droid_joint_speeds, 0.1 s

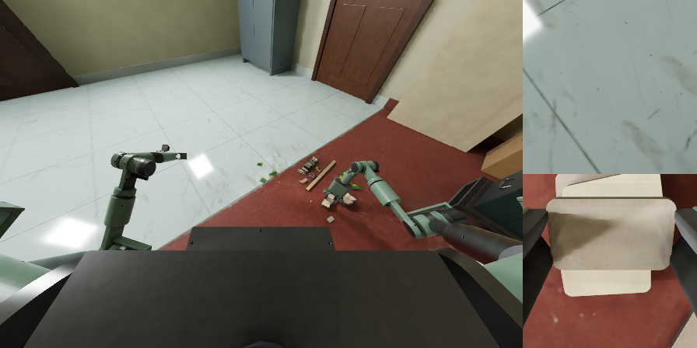R joints 120 -68 -95 -56 33 85 43, 567 -463 65, 1 1 -100, -61 -79 -1, 46. L joints 69 91 -90 -111 4 83 -16, 675 456 366, 74 1 -67, -2 -100 -3, 75. Torso joints 69. Base. Camera 104 2 941, 61 0 -79, 0 -100 1

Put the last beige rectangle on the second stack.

[0.00, 0.00, 0.00, 0.02, -0.01, 0.00, -0.01, 0.47, 0.00, 0.00, -0.01, 0.00, 0.00, 0.00, 0.00, 0.00, 0.000, 0.000, 0.000, 0.00]
